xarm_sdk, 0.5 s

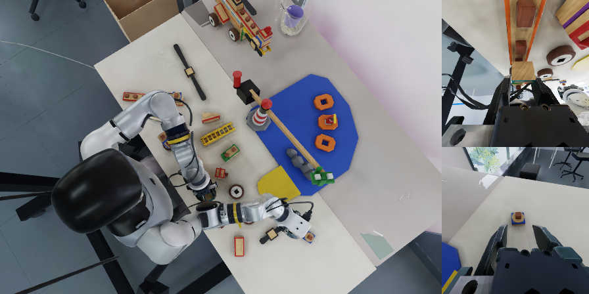R 306 -385 41, 21 -84 -51, -97 -24 -1, 42. L 140 -114 63, -13 -54 -83, 95 -30 5, 31. Camera 177 -135 900, 11 15 -98, 78 -63 0
right.set_servo_cartesian([306.3, -385.1, 41.4, -179.3, -59.6, -76.6])
right.set_gripper_position(438)
left.set_servo_cartesian([140.3, -113.6, 62.7, 176.5, 33.8, 70.4])
left.set_gripper_position(319)

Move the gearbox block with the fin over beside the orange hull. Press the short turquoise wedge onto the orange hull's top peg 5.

right.set_servo_cartesian([306.3, -385.2, 41.3, -179.5, -59.5, -76.4])
right.set_gripper_position(452)
left.set_servo_cartesian([136.1, -106.9, 65.0, 177.7, 32.7, 70.5])
left.set_gripper_position(0)
